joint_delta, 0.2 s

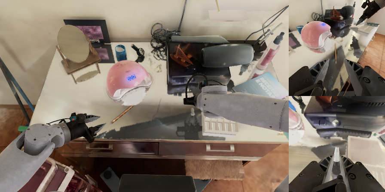R joints 9 -42 -35 -106 133 12 -46, 496 -176 58, 52 2 -86, 4 -100 0, 11. L joints 123 -21 -98 -113 -47 13 -28, 384 225 72, 57 -62 -54, -73 -68 0, 39. Camera 13 5 860, 53 5 -84, 3 -100 -4

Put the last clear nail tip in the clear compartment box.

R512547486475490507502489 L500500500500500500500501
